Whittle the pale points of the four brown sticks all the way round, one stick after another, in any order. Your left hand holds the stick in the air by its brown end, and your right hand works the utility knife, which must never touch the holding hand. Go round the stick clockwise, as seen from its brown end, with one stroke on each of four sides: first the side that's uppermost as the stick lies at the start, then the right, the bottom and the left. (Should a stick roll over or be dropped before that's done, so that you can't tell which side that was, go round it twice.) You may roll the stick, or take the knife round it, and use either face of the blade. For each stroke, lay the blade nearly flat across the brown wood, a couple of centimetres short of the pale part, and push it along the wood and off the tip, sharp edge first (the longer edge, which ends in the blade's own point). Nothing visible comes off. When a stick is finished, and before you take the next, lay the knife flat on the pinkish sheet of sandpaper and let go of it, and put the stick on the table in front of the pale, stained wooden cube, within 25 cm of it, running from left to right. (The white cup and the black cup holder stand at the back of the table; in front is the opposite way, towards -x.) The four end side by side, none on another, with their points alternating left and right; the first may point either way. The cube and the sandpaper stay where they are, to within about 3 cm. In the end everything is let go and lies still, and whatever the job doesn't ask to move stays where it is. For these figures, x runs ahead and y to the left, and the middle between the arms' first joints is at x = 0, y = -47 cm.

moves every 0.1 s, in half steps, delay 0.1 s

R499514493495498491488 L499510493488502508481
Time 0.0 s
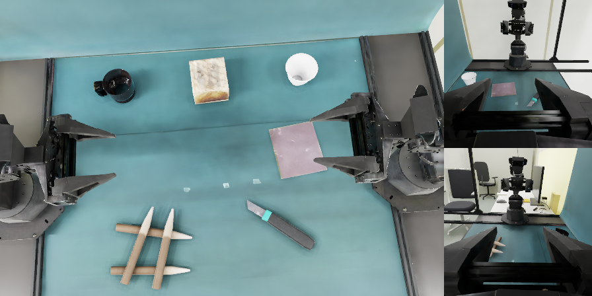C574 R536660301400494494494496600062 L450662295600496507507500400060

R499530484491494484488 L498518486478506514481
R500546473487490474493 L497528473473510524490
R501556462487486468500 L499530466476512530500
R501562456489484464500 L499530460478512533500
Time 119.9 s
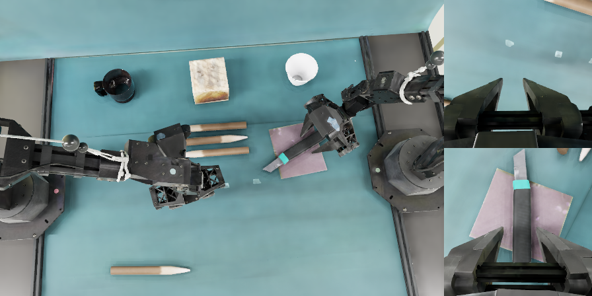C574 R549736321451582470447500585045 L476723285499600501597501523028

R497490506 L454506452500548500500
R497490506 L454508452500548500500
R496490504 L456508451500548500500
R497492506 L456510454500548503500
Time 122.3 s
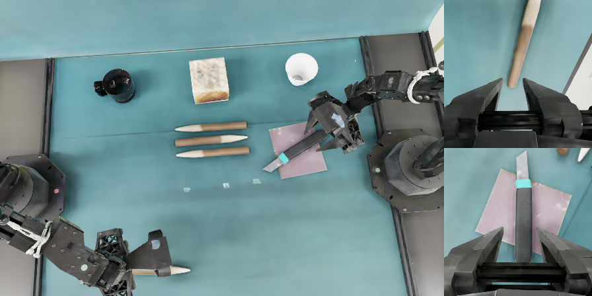C574 R550732321452582469447501585045 L443728247504600499518498402028

R497494506 L485526495503524503500
R498496504 L485530495503528503500
R498496504501498501500 L485532495504532504500
R498496504 L485528498504524504500
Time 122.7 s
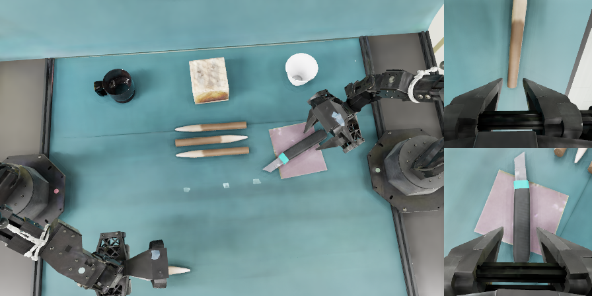C574 R550731322451582469447500585045 L442730246504600498504498400028

L487524501504512504500
L489522502504506504500
L490520501504504504500
L490518501504504504500
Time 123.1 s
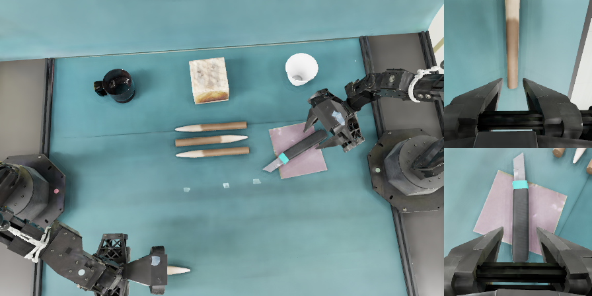C574 R550731322451582469447500585045 L442730246504600498500498400028

L490518501504504504500
L491514502
L496508501
L499504501
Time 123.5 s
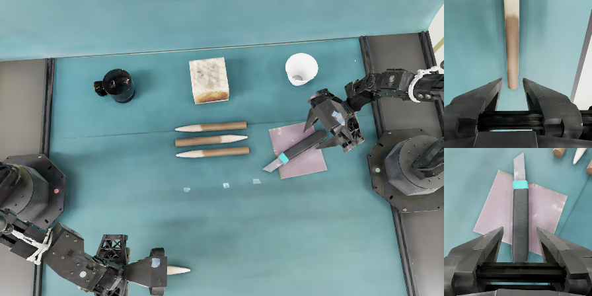C574 R550731322451582469447500585045 L441732246502600500499500400028

hold
hold
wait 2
R492512497500500500507 L492512500499500501517
R486522494500498500507 L484522501499500501517
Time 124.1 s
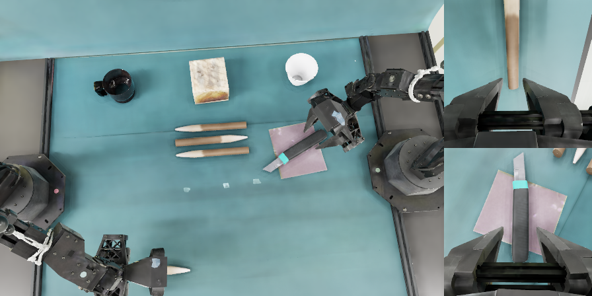C574 R550731322451582470447499585048 L440733246502600500498500400036

R483528491 L482526500500500500510
R486522491 L486518499
R492518494 L492516500
R496518496 L496516501
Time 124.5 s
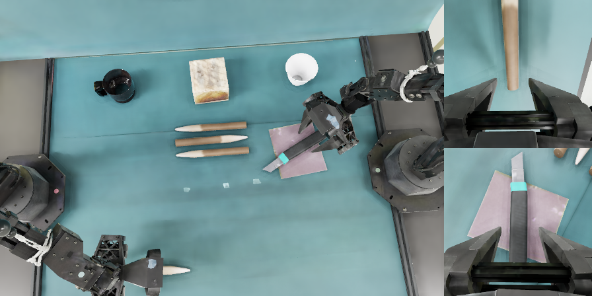C574 R548735322451582470446499584051 L438737246502600500497500400045

R499520496 L499518501
R500520494 L499518501
R502522493 L499518501
R502518490 L499514501
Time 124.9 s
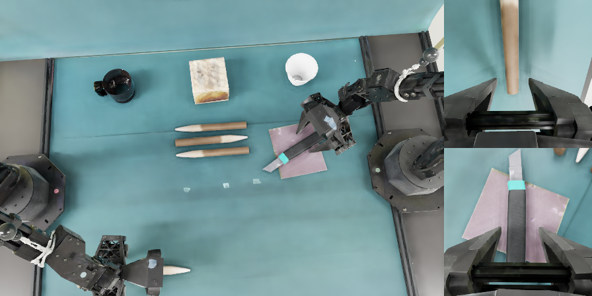C574 R547738322450581470446498584051 L438740246502600500497500400045

R505512490 L499508501
R505508488
R505508490
R506508489
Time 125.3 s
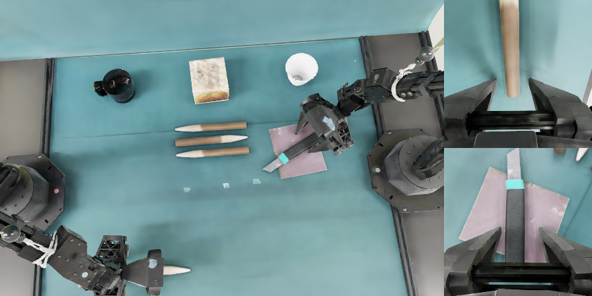C574 R547739322450581470447498584051 L438741246502600500497500400045

R505506490
R505504490
R505504493
R504502496
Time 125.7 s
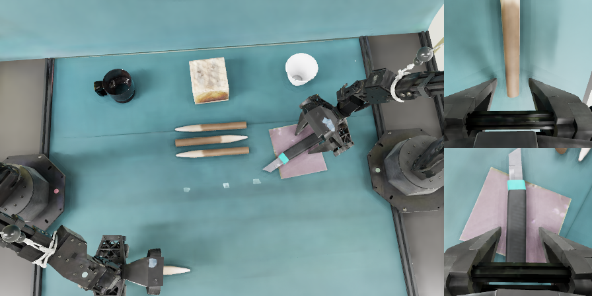C574 R547739322451581469446499584051 L437741246502600500498500400045

R503502497
hold
hold
R503502497499500499460 L500500500500498500460
R504502496499500499460 L500500500500498500460
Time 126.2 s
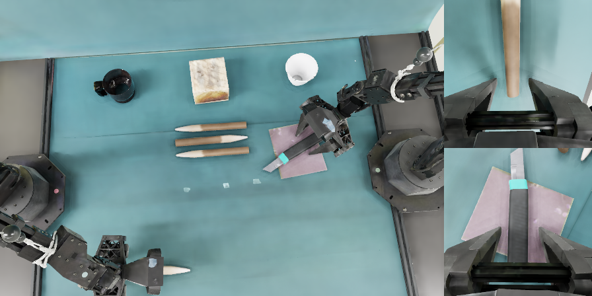C574 R547739321451582469446499584039 L437741246502600500498500400032

R503502497499500499461 L500500500500500500468
R501500499500500500475 L500500500500500500485
R501500499500500500475 L500500500500500500485
R501500499500500500475 L500500500500500500485
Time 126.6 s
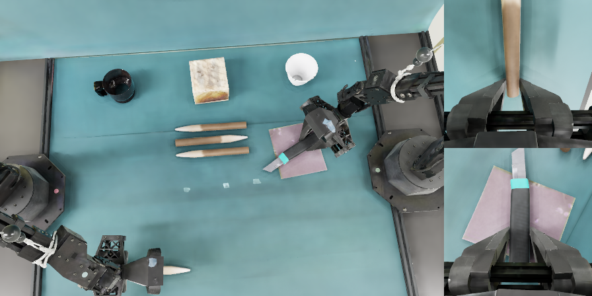C574 R548739321452582469446500584026 L437741246502600500499500400016

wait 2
R501480499 L500478500
R500458500 L500458500
R488422495500504497490 L508432506497488494490
R475400490500508494490 L521416511495476488490
R461396489503506494490 L528424516495472486490
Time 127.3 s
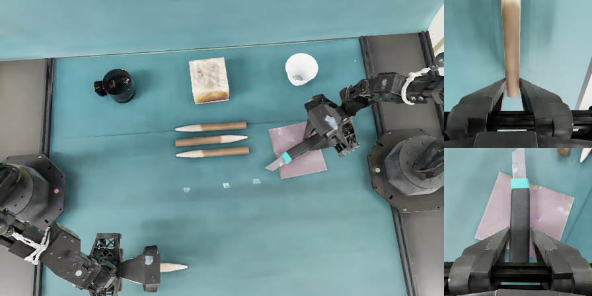C574 R548730319454583469451505587026 L437733247503600500505500400016

R455404492506504495490 L529440520496474487490
R456414493506504495490 L527452518498476486490
R451414493506506495490 L529456517497478484490
R448414490506506495490 L530458519495478486490
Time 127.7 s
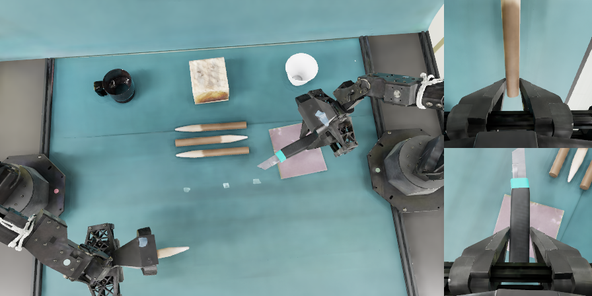C574 R543716316459586471456509589026 L440725251509600500520498402016

R445414490507506496490 L530460521495478486490
R444414489507508496490 L534462526495476486490
R441412486507508496490 L534462526495476483490
R444418486506508497490 L533466524494478484490
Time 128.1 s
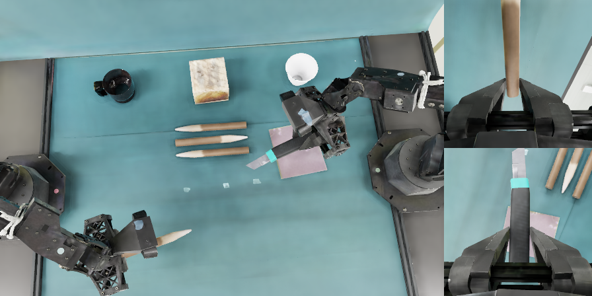C574 R536705312464590475462510592026 L443719256517599499534494406016

R443422484504508496490 L535466527494478484490
R440422484506510495490 L537466532492474483490
R447434489506508497490 L533470527495478486490
R446434484506508497490 L535470530492478483490
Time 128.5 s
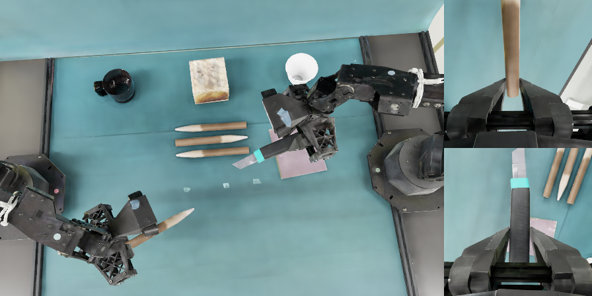C574 R529695309469593478468511594026 L448715260525597499546487412016

R440430481504512496490 L542466535491474481490
R451442485503508500490 L534474529494480484490
R450444483503508500490 L538474530494480484490
R446440484503512497490 L546470536491478481490
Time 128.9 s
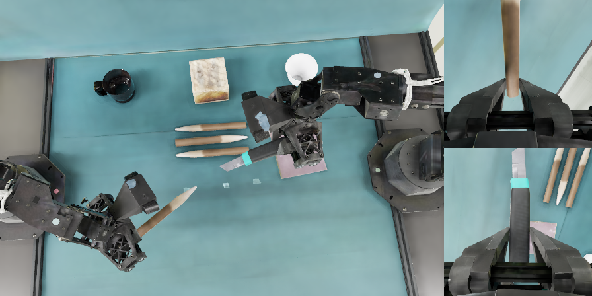C574 R521687305474595482476512596026 L454710266535594498556478420016

R439436477504516496490 L557464543487470479490
R439440474504514496490 L563462543486468478490
R438446476503514497490 L562466536484470479490
R439452477503516497490 L561468531483470481490
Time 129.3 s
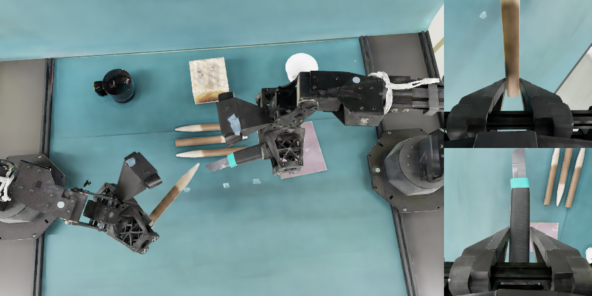C574 R514682301479597485485512598026 L461707272543590498566467432016

R442462477504516499490 L558472529482468484490
R445468474504516499490 L558476526482468486490
R450482478503516500490 L555478523484470488490
R454490482501516501490 L553480520482470489490
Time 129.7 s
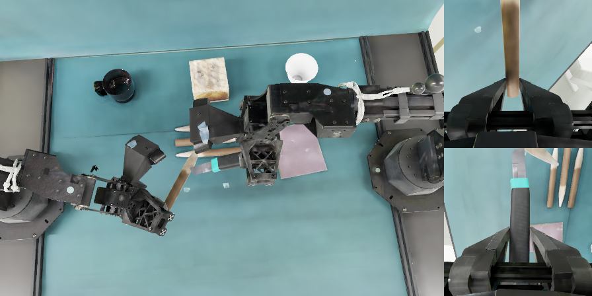C574 R507680297485598489496510599026 L469704277550587497574455450016

R461498487501516504490 L551482518481470490490
R467500490500516506490 L549484515482472492490
R473492494500510508490 L536486510489480494490
R478490496500510508490 L532486509490482495490
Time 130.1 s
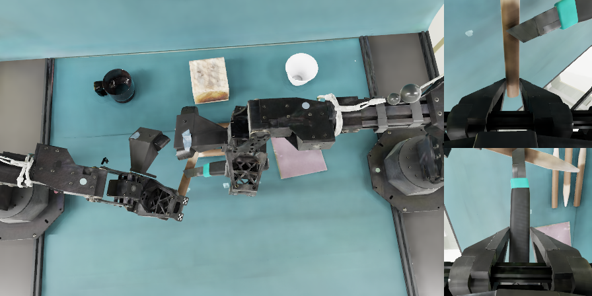C574 R503685295487599491505510599026 L475703279553585497580449468016

R479488497499510511490 L531486507490484495490
R479492497500510508490 L531488507490484495490
R483492499500506508490 L525488507492486497490
R486494499500508508490 L527488506492486497490
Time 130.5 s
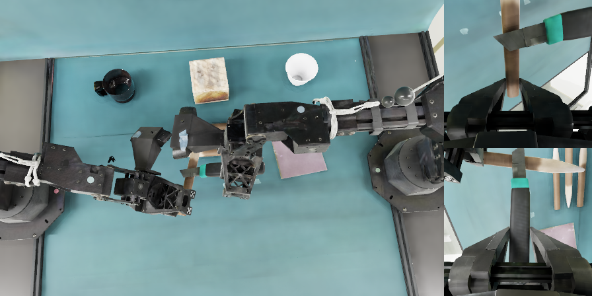C574 R502686294486599491511511599026 L478703279553584497582447479016

R487494498500510508490 L527488506489484497490
R489496499498510507490 L529488506489480497490
R490492498500506506490 L522488507492486497490
R490488501501504507490 L517488507497494497490
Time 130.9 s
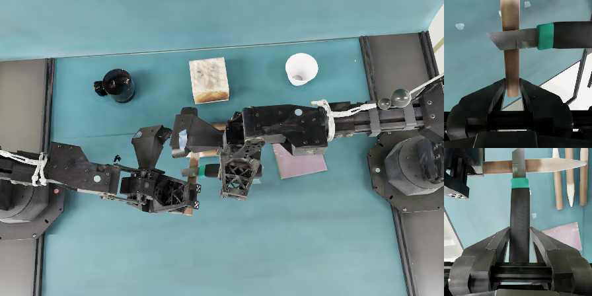C574 R502689294486599491516511598026 L480703279553584497584447491016

R489484499500502508490 L512488505
R489482499500502508490 L511488503
R490482501500500508490 L511490503
R490482501501500507490 L511490503
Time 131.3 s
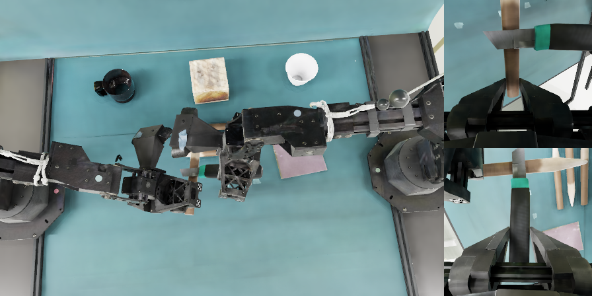C574 R501689294485599491517512598026 L481703279554584497584446492016

R491482502501500507490 L508492503
R493482501 L506494503
R494482500 L503498503
R497486500
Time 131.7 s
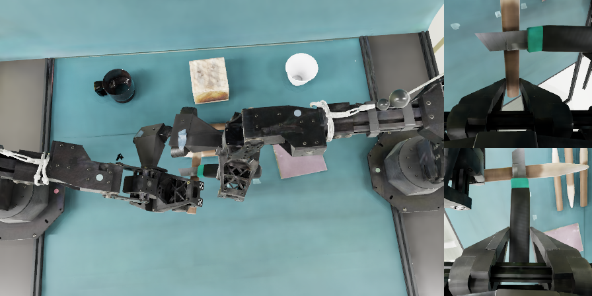C574 R501688294484598491516512598026 L482702280555584497583445492016

R497488500
R499490499
R500496500
hold
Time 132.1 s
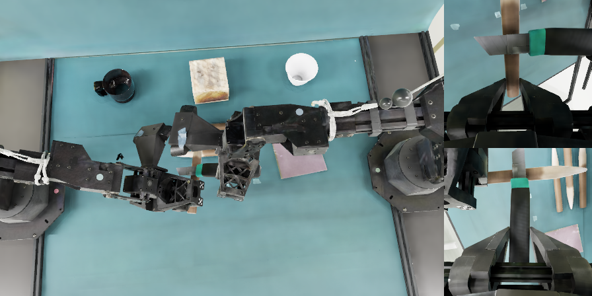C574 R500687294483598491516512598026 L482702280555584497583445492016

hold
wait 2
R507502502496500496490
R511500503490500492490
R518502505489500488490
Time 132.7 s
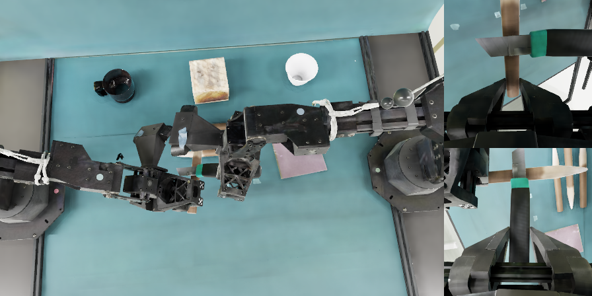C574 R501687293484598489516514598026 L482702280555584497583445492016

R519502510492500488490
R519502510495500488490
R519502507495500488490
R515504508498500491490
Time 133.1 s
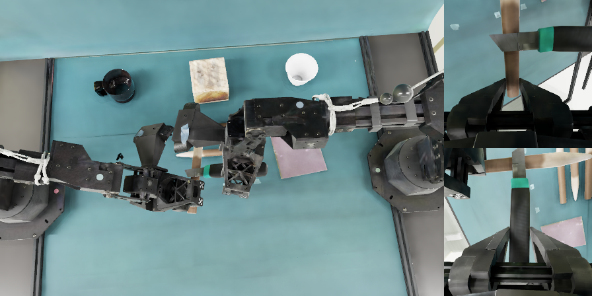C574 R505687294490598485517516597026 L482702280555584497583445492016

R509502513497500494490
R507502526
R507502537496502496490
R510500550495504494490
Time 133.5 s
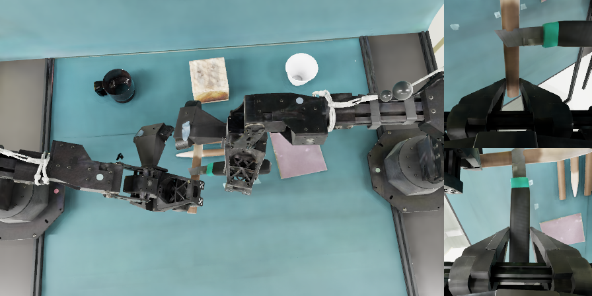C574 R506687297492598484517517597026 L482702280555584497583445492016

R511500557492506494490
R514500560492508494490
R514500563492508494490
R518500562495506494490
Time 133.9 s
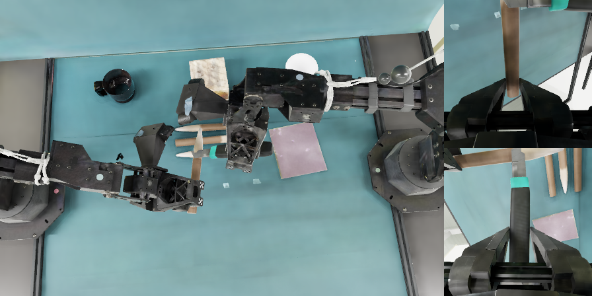C574 R508687306494598481521520596026 L482702280555584497583445492016

R521502559495506494490
R520502560497504494490
R520502560497502494490
R518504559500502497490
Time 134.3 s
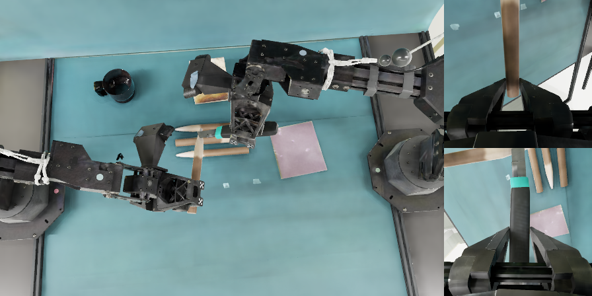C574 R511686317496598480524521595026 L482702280555584497583445492016

R514504557
R506500543502502509490 L500498500498500486490
R501496531502502517490 L500498500497500473490
R497492506502500523490 L500498500496500460490
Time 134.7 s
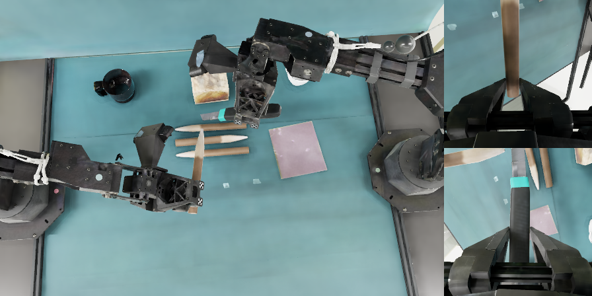C574 R511685325490598482524520595026 L483701280561579496579439492016

R495494488501498526490 L500498500497500457490
R493500466503498527490 L497500500497500455490
R493504450503498527490 L496500501497500455490
R494510430503496527490 L497498500495500453490
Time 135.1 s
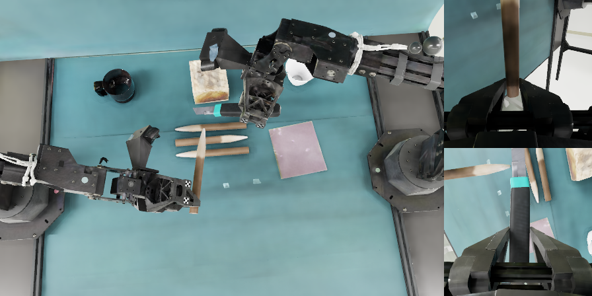C574 R510683321473595485520521596026 L483701280580560495560420493016

R497518425504496526490 L497498500495500453490
R501524424506498527490 L496500501495500453490
R503530422507498526490 L496504501497500455490
R504538427508500527490 L494506500497500457490
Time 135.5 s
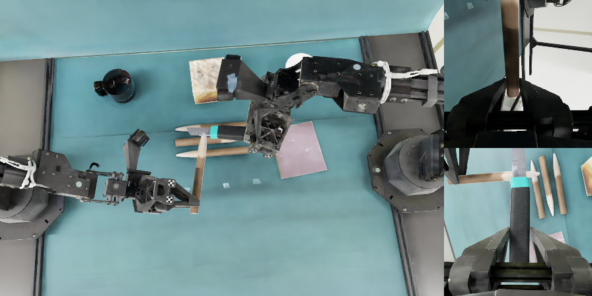C574 R509683308456589488514520597026 L484700280594533493533406496016

R504544432508500527490 L494506503497500457490
R504538456508500517490 L493508501497500473490
R500540467508500515490 L493508501498500477490
R496544477508502515490 L493508501498500480490
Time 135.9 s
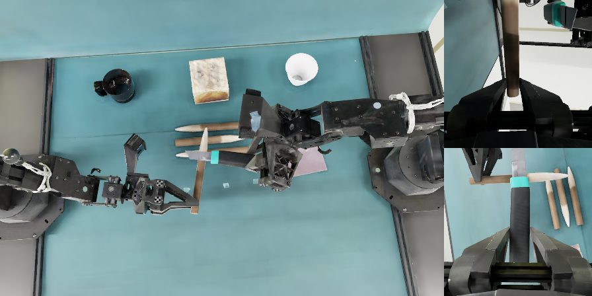C574 R509687298442581492512518598026 L484699279599513492513401498016

R494546476506500513490 L491508502500500482490
R495544480505500509490 L491510502499500490490
R495542488 L491512502
R495540494504500502490 L491510502
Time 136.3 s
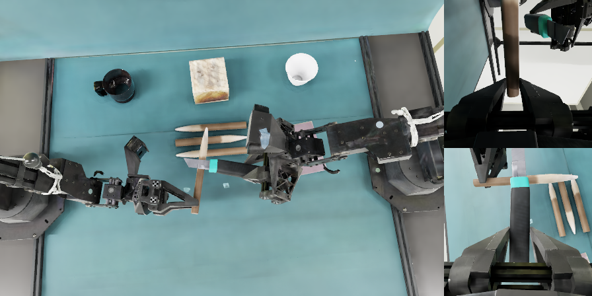C574 R508691294435576495511517598026 L484699280600503492503400499016

R494540497 L490512501
R496544496 L490512501
R497546497 L491512502
R497546497502500496490 L493508501
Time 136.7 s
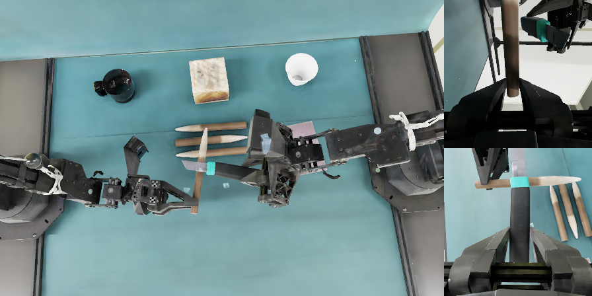C574 R506693293433574495511516598026 L484700280600504492504400499016

R497544497 L496504501
R501536499
R504534499502500493490
R503532500502500493490
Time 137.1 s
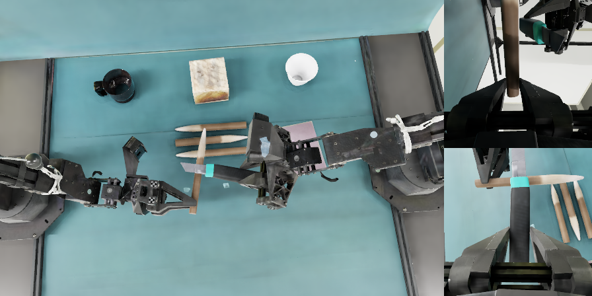C574 R506695293432573496511516598026 L483701280600504492504400499016

R503530500502500493490
R504530502502500493490
R504530502502500493490
R503522500502500493490
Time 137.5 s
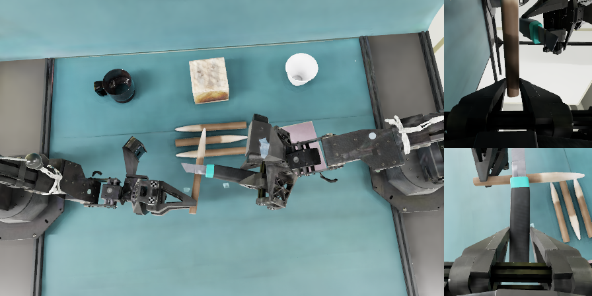C574 R506697293433574496511515598026 L483701280600504492504400499016

R501514501
R500506500
hold
hold
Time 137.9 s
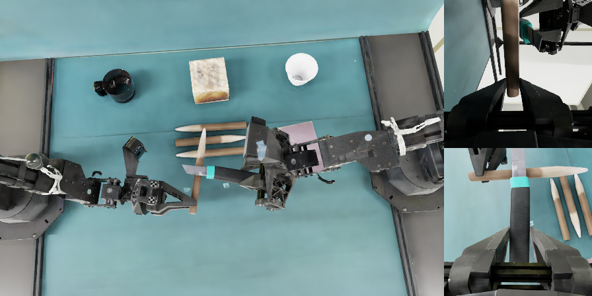C574 R507698293434575496511515598026 L483701280600504492504400499016

hold
hold
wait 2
R504502499500500497490
R510506496500500494490
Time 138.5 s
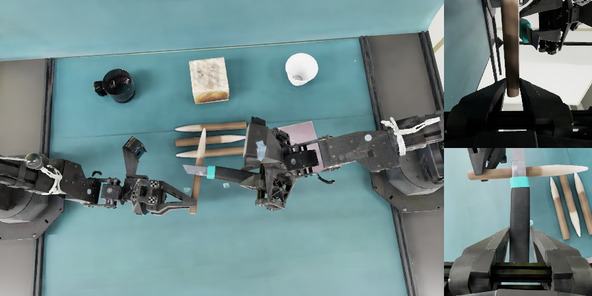C574 R507699293435576496512514598026 L483701280600504492504400499016

R513510496499500493490
R514510495499498490490
R516512499499496490490
R517512501499496490490
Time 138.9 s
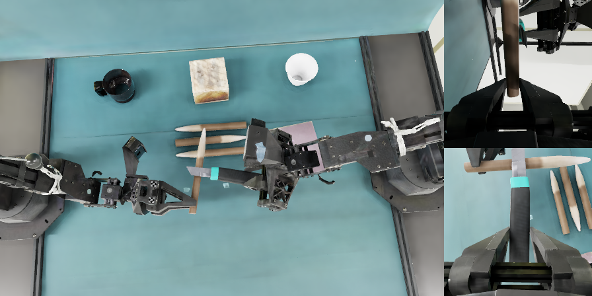C574 R509701292440580496511514598026 L483701280600504492504400499016

R510508505499498493490
R506506513
R503502527
R499502538497504497490
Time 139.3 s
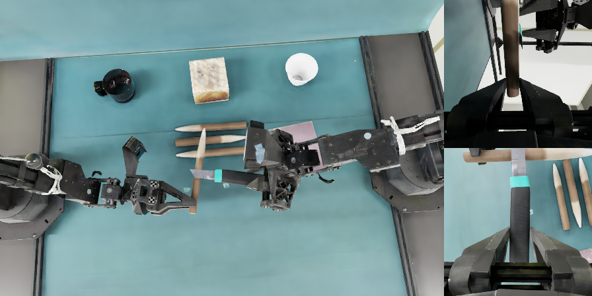C574 R510702293442581494509513599026 L483701280600505492505400499016

R499502550493506498490
R500500554490506498490
R504500561487504498490
R510504561488504495490
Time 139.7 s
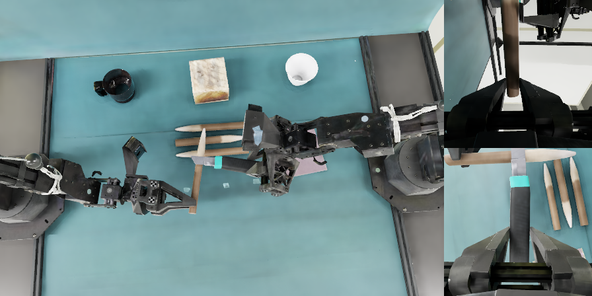C574 R511702303444582491510517598026 L483701280600505493505400499016

R517504563489506494490
R520504560489506494490
R521504556492504494490
R521504556495506494490
